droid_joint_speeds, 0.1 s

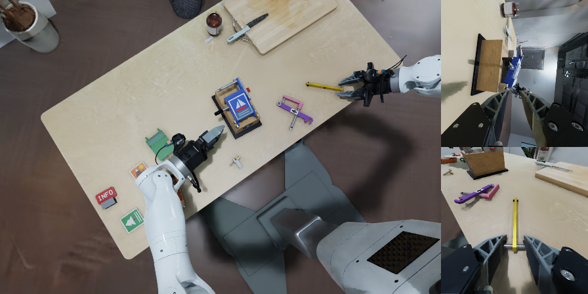R joints 11 -20 -70 -85 73 -22 22, 384 -343 15, 49 53 -69, 75 -67 1, 29. L joints 57 -43 -39 -67 -116 59 -29, 457 108 126, 21 -96 -18, 7 -17 98, 22. Camera 304 207 903, 14 -9 -99, -52 -85 0

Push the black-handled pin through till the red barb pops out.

[0.00, 0.01, 0.00, -0.01, -0.01, 0.00, -0.01, 0.69, 0.00, 0.00, 0.00, 0.00, 0.00, 0.00, 0.00, 0.71]
